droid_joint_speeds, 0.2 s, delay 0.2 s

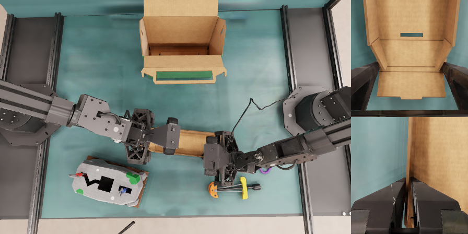R joints 29 10 42 -55 18 82, -137 -100 23, 2 53 -85, 100 -6 -1, 2. L joints -13 12 26 3 43 -10, -80 84 35, -1 -17 -99, -100 9 0, 68. Camera -137 12 681, 19 -2 -98, 0 -100 2

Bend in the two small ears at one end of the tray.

[0.00, 0.00, 0.00, 0.00, 0.00, 0.00, 1.00, 0.03, 0.05, -0.09, -0.03, 0.04, 0.04, 0.48]
